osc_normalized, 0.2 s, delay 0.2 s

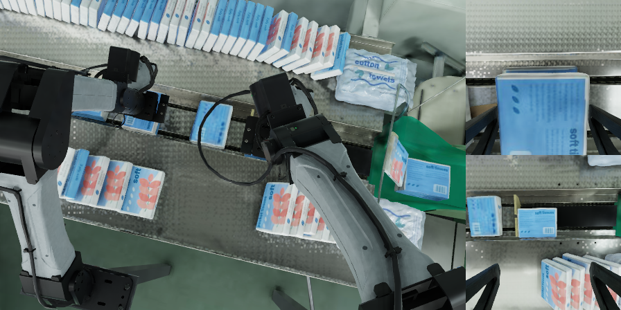R 347 -67 227, 33 0 -94, 1 -100 1, 97. L 426 276 41, 32 1 -95, 0 -100 -1, 97. Camera 119 -24 901, 26 6 -96, 23 -97 0

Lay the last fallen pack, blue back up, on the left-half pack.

[0.000, 0.000, 0.000, 0.000, 0.000, 0.000, -1.00, -0.047, 0.018, 0.190, -0.004, 0.010, -0.004, -1.00]
